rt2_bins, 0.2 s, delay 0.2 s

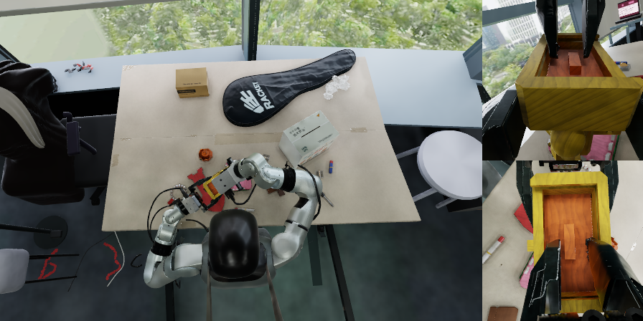R 229 34 210, -5 56 -83, 80 52 30, 21. L 219 63 181, 51 -85 13, -79 -52 -33, 62. Camera 3 -15 1039, 33 -2 -94, -6 -100 0

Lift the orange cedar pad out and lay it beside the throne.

0 128 128 128 128 128 128 200 129 129 128 128 128 129 189
